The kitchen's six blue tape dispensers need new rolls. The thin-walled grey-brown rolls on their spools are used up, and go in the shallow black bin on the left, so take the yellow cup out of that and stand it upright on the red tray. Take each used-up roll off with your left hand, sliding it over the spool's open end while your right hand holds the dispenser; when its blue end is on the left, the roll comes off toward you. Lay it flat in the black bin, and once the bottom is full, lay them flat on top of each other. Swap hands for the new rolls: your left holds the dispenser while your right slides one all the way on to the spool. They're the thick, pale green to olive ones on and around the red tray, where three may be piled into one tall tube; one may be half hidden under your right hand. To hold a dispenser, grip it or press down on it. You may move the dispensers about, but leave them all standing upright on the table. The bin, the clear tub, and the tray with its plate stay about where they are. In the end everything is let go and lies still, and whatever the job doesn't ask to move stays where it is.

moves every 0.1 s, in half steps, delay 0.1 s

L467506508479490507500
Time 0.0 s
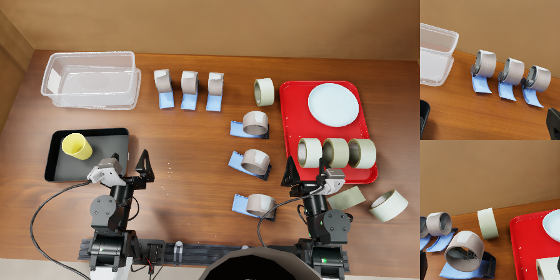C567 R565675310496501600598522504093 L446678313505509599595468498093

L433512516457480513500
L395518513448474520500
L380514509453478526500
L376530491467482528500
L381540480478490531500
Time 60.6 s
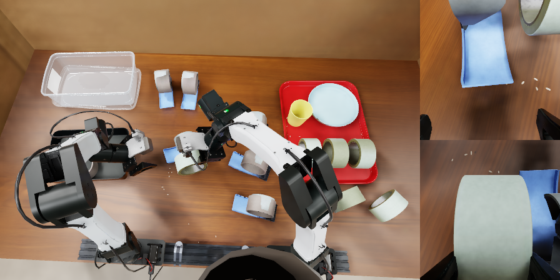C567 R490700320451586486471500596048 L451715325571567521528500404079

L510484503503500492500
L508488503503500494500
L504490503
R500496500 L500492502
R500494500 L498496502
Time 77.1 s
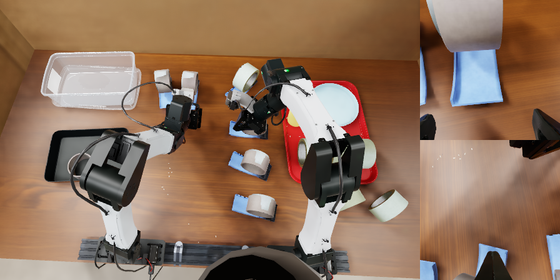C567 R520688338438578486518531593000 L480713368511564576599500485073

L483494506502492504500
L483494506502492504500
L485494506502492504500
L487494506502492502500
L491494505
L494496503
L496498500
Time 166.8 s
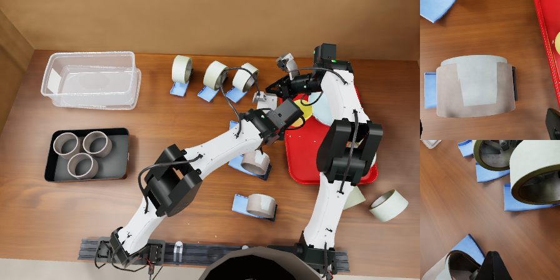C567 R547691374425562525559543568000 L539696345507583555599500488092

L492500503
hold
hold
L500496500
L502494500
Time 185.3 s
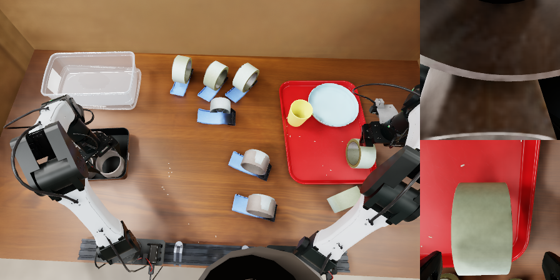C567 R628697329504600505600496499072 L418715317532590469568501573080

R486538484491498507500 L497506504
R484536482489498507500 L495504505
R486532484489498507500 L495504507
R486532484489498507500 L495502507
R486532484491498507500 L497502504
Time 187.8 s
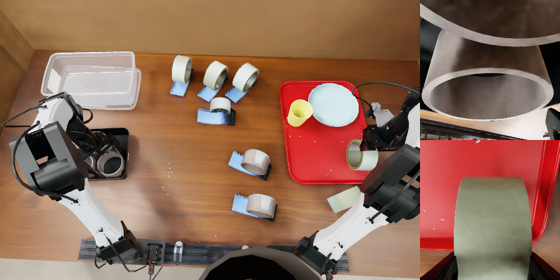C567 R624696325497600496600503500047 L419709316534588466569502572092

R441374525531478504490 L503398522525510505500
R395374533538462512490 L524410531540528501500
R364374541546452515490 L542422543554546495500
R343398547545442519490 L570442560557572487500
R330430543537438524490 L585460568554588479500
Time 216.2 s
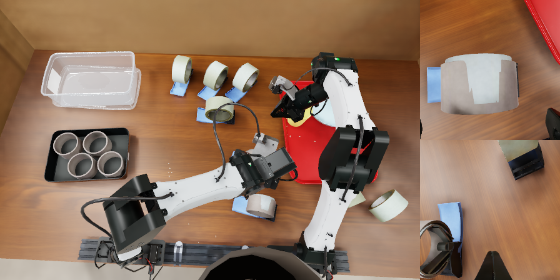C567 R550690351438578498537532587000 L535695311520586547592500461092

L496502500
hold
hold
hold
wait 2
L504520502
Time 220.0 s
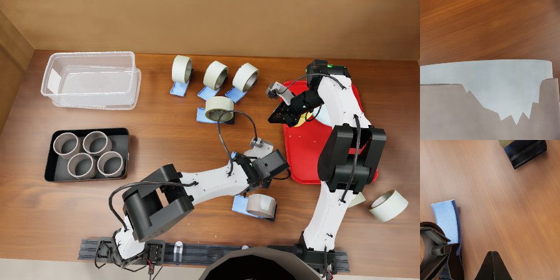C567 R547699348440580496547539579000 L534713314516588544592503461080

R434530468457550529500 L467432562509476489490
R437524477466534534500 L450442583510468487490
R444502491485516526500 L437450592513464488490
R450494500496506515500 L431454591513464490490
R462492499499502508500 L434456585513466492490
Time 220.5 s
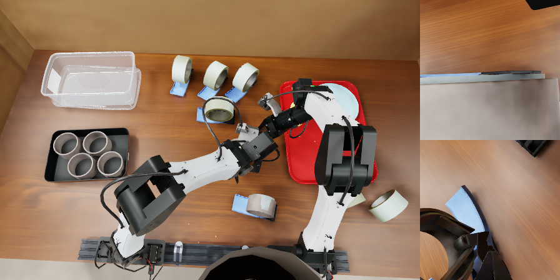C567 R538708342431572495558560556000 L524711326508589545597503476080

R474490499 L437458580513466492490
R482488498 L455468564513474494490
R482486502 L472478550513480494490
R482486502 L494494531511490495490
R482486502 L504508518512494497490
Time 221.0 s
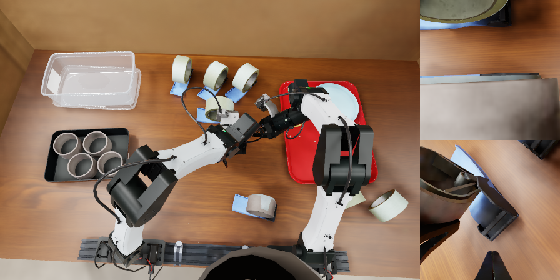C567 R536709342430571495558561554000 L513710338501588548600502493080

R486486500 L501518508508496499490
R490488501 L494522501
R496490500 L494514499
R498492502 L494506501
R498492502 L496502500
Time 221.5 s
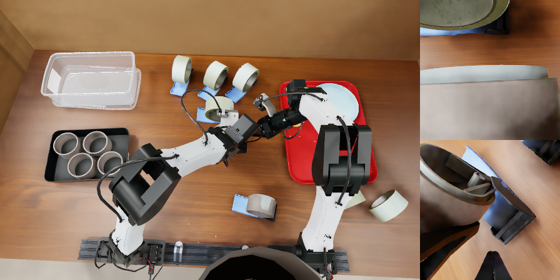C567 R534708342428570494556562554000 L514712339503586551600500494080

R500492502 L496502500
R500492502
R500492502
R500494502
hold
hold
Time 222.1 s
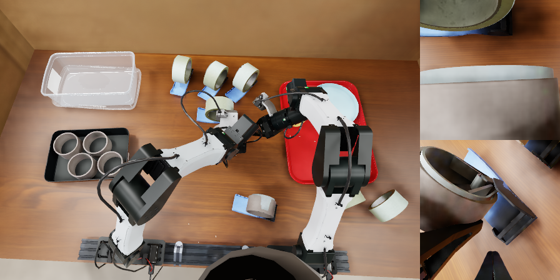C567 R534707342428570495556562555000 L513713339502586552600501495080

hold
hold
hold
hold
L500500500498502500514
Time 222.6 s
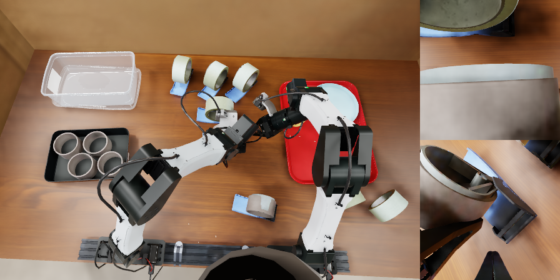C567 R534707342428570495556562555000 L513713340501585552600501496080

L500500500498502500513
L502500500500502500512
hold
hold
hold
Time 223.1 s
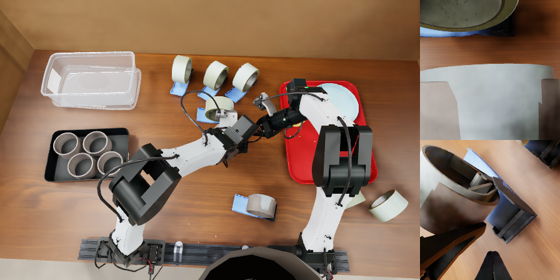C567 R534707342428570495556562555000 L513713340501585552600501496092

L504498500514502500500
L506496499530502498500
L500494496538500501500
L495482495539500503500
R478526499 L494466501541498503500
R453552496500502500500 L495460505540498501500
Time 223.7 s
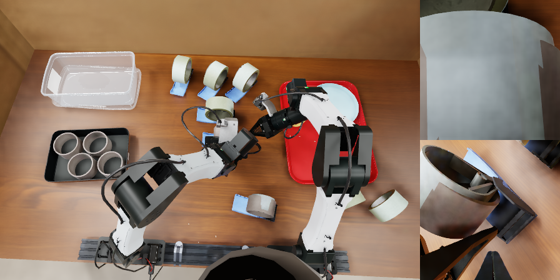C567 R534708343428570496556561556000 L514717339503574567600500495092

R445568482492504499500 L495460505542498501500
R451572476484506500500 L494464503541498503500
R478568483484508500500 L492466501539498505500
R496574482482506498500 L492470501537498506500
R503578475480504498500 L494478501529496507500
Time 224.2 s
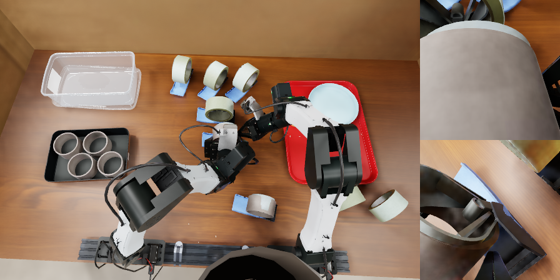C567 R525715345428569501556557560000 L514713340506553584600497495092

R503576477482502498500 L492494497517498510500
R504562481486502498500 L491504495509498511500
R504554483488502499500 L496502497505500509500
R504546481488502499500 L500502496503500506500
R504540479488500497500 L502500496
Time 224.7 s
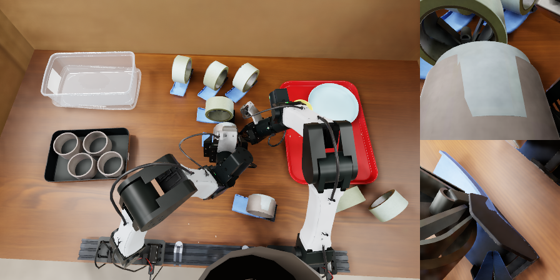C567 R525722344428569500557559558000 L513712341503544590600500496093

R504536481488500497500 L502502496
R504536483488500499500 L502502496
R504536483488500499500
R504534483488500499500
R502526486490500499500
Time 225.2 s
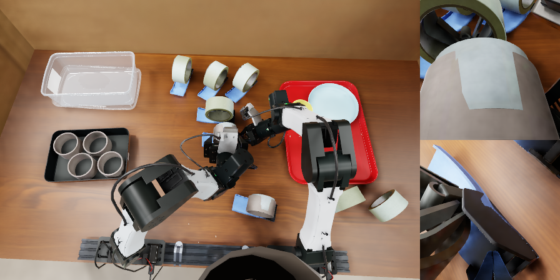C567 R525724343428569498557560556000 L513712340503543590600502496093

R503516490494502499500
R503516492
R505516491494500497500
R505516491496500497500
R505514495
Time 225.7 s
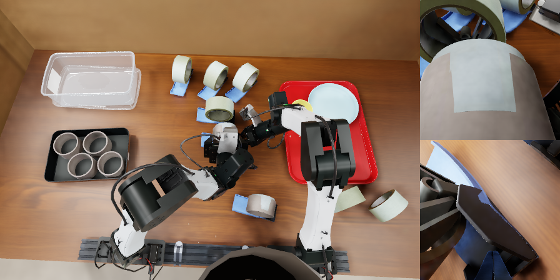C567 R524724343427568497556562556000 L514712340503543590600501496093

R507514495497500494500
R507514495497502494500
R507514495497502494500 L500500502500500500460
R507514493497500494500 L500500500500500500460
R507514493497500494500 L502500500500500500460
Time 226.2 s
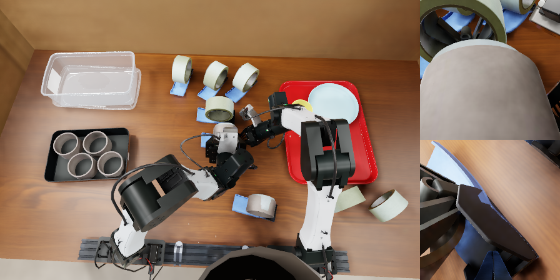C567 R524724343427568497555562555000 L513712340503543590600502496081

R507514493497500494500 L502500500500500500460
R507514495497500494500 L502500500500500500460
R505514495497500494500 L502498502500500500460
R505514495 L501492478
R505514495 L501484456
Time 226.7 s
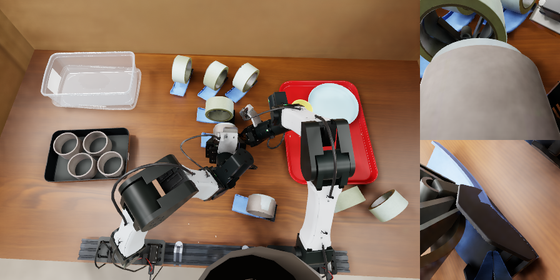C567 R524724343427568497555562555000 L513712340502543590600502496080

R505514495 L500484434
R507514495497500494500 L501482423499502494490
R507514495497500494500 L498466432499502490490
R508514497499500494500 L495452442497502490490
R508514497499500494500 L478430454491506493490
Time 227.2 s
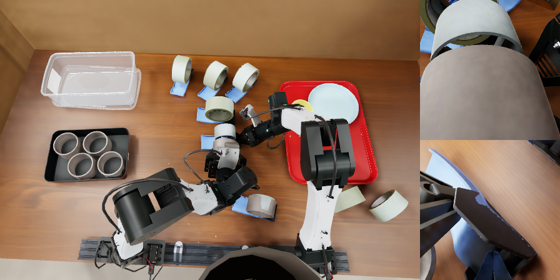C567 R524724342426567497555563555000 L513712326503546589599508493080

R508514497497500494500 L461414460487512494490
R502488502500500496500 L428420472476516505490
R495462511500500500500 L403438482466518518490
R499442512 L371460502458516535490
R503424524510500499500 L357470515453518544490
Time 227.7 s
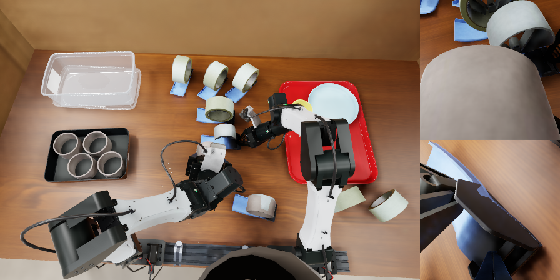C567 R525724340427568493556565552000 L496700318500561579597519485080

R514394533518500500500 L358470521449518543490
R528366535524502499500 L370458524450522538490
R540340544534502484500 L376450525449524530490
R551330552545504468500 L372450522449524528490
R563334541546512446500 L368452522448524522490
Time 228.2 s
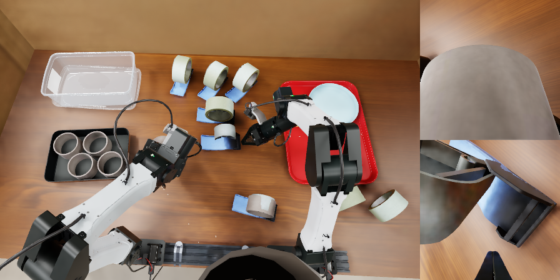C567 R529713337433574490562563548000 L460696320475584548586542471080

R575342523540520433500 L365458520444526521490
R601366488523542437500 L361464517441526515490
R618388461510560446500 L359464517443528511490
R635416433496578464540 L355462518446528503490
R647442416485590476540 L353464518445530499490
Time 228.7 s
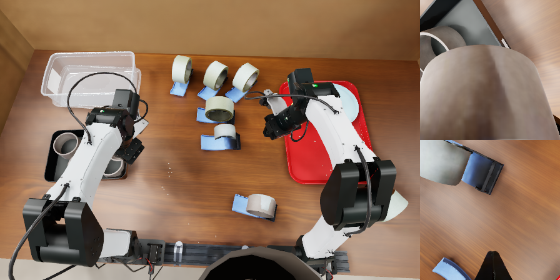C567 R546691333464593505587531538008 L428689321464593509578535449080

R644454412484596482540 L353466516449530494490
R634458411486596486533 L350468512451530492490
R630456410488596485523 L356472509459530491490
R628458408490598483507 L362476509463530490490
R626462410491598479500 L392494503471526493490
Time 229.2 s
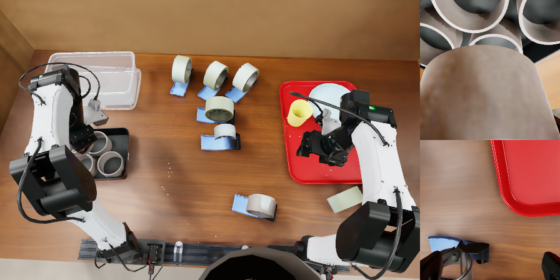C567 R575686312480598503594521474071 L396685324468592478572509432080

R624466408491596477500 L416510502479522494490
R618470411493594475500 L453526498490516497490
R612474412493590475500 L478536499496510498490
R590484425495576476500 L492532497
R573494437497562478500 L499528488
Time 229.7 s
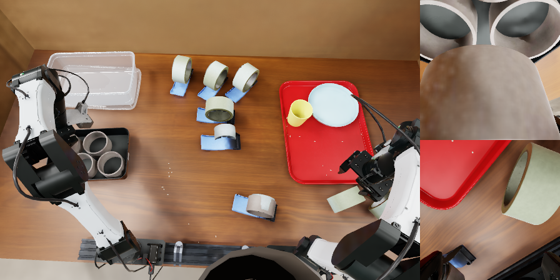C567 R598684293492600500562505421071 L384690325468590472564499423080

R544508462500540482500 L497516492
R530518482506524483500 L497508492
R514516496508512487500 L497502492
R508506499509506489500 L497502492
R508492503511504489500 L497500494
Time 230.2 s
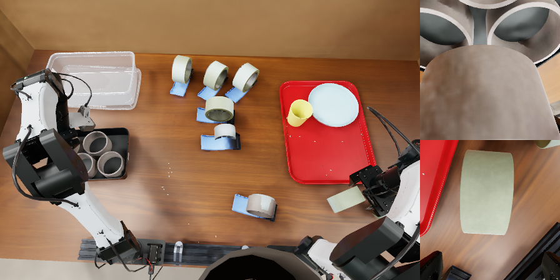C567 R604691286496600495544497410071 L384693325468590471564498423080

R509482505511504489500 L496498497
R509478507511504489500 L496498497
R511476507511502489500 L498498496
R511476507513502488500
R509476507513502488500
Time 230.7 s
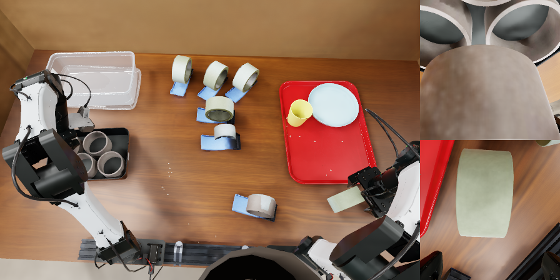C567 R604692286496600495544497410071 L384693324468590471564498423080

R509480505509502491500
R506490503505502495500
R506496503
R504496503
R502496502
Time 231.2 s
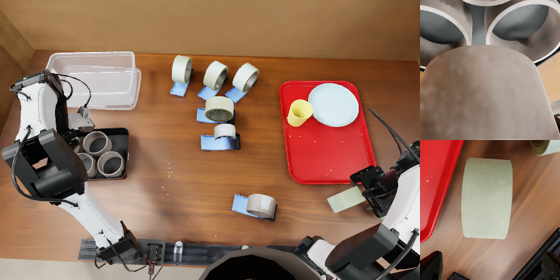C567 R605690286500600499543499410071 L384693324468590471564498423080

R502496502
R502496502
R500496502
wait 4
R503522512500506500500 L496518500
R506546519500512500500 L490538501
R501560512497510504500 L492546499
R487570495491506511500 L498548498
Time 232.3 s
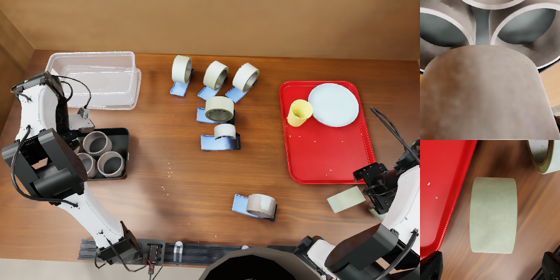C567 R608691289505600504539502408071 L383696324468590472565500424080

R483566490491502509500 L504550498
R481560490491500509500 L504552500
R480552488491498509500 L504546498
R481546490491498509500 L504540498
R483536490493496509500 L502528500
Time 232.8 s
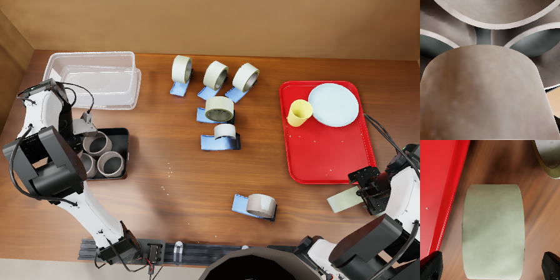C567 R609700290504600503536501407071 L383703324467590472565500424080

R483528490493496509500 L502520500
R483524490493496509500 L502516500
R483524492493496509500 L502516500
R483524492493496507500 L502516500
R483524492493496507500 L502516500
R485518494495496507500 L502514500
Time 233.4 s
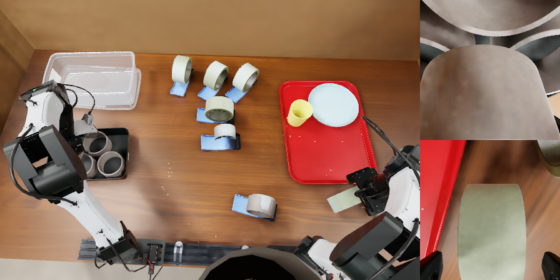C567 R608702289503600502537501407071 L383705324468590472565499424080

R492510497 L502508500
R494504499
R496502500
hold
hold
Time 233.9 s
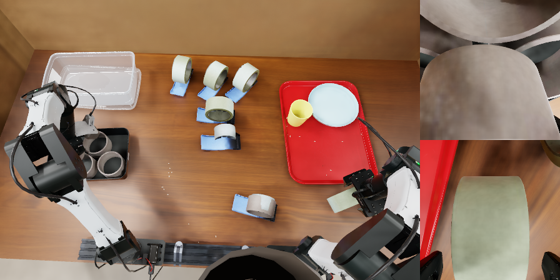C567 R607703288501600500537500407071 L383706324468590471564498423080

hold
R500500500500500500460 L500500502502500500514
R500500500500500500460 L500500502502500500514
R500500500500500500460 L502500500500500500512
R500500500500500500460
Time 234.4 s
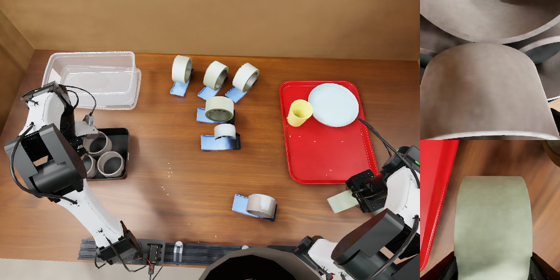C567 R606704288501600500538500407047 L383706324468590471564498423092

R500500500500500500460
R500500500500500500460
R500470500 L500470500
R500442498 L500440500
R503418506502498498490 L497418506
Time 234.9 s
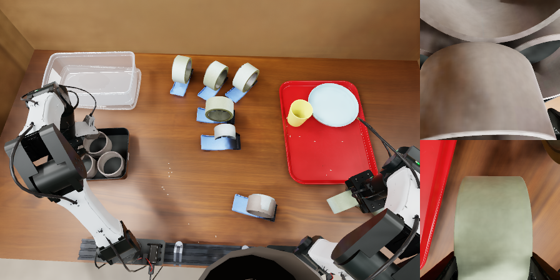C567 R605703287499600498538498407047 L383705323469590469564496423092

R513406521509494491490 L492408517511500505500
R493414529513476492490 L496404517513500505500
R472426532516460496490 L500402516514500502500
R445442541520436502490 L525414523518504496500
R425452549525418507490 L550432528521510487500
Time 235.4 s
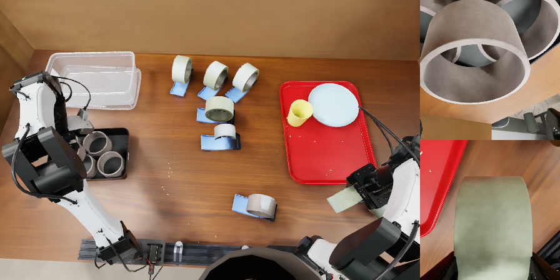C567 R601691289496600497551499414047 L384693322471590466564492424092

R414458553529408509490 L599460532524518469500
R410462553529404511490 L636480540527526454500
R407466550532404512490 L666498536527530442500
R405470548532404514490 L680512537528532436500
R403470546532404514490 L682516536530532432486
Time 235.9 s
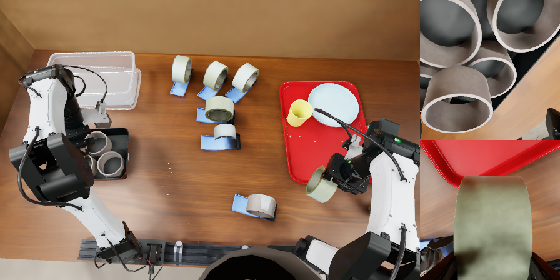C567 R583688297488599504590513459047 L404692327489597478551486415092

R403470546534404514490 L682512536530532432486
R401470550536406516490 L681506534532532430493
R401470550538406516490 L683502532532534430500
R397470551536406518490 L683500530532534430500
R395470551537406520490 L683498530531536428500
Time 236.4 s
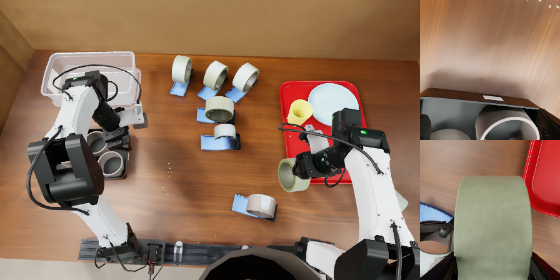C567 R564688304475597507595523523047 L436701334525596491526485405079

R391470548537404522490 L683496528531536426500
R386470542537404524490 L681498526531536424500
R380470539537404526490 L669510518521532425500
R375472535538406528490 L656522511511528426500
R371474536538408528490 L623530501499516440500
